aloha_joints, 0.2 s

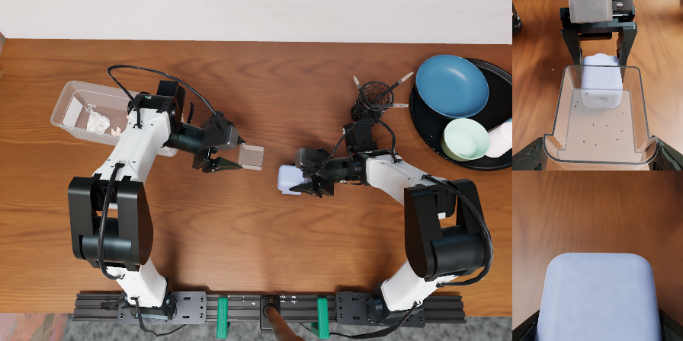R joints 11 106 51 -19 -54 -68, 305 -59 59, 3 82 -57, 100 -5 -2, 57. L joints -5 108 79 -65 61 92, 323 79 167, -9 -86 -50, -99 10 1, 56. Camera 32 43 895, 33 0 -94, 1 -100 1
[-0.084, 1.888, 1.376, -1.137, 1.062, 1.611, 0.59, 0.191, 1.844, 0.898, -0.339, -0.936, -1.195, 0.60]

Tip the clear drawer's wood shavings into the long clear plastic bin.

[-0.122, 1.973, 1.229, -0.883, 1.053, 1.564, 0.16, 0.191, 1.844, 0.898, -0.339, -0.936, -1.195, 0.17]
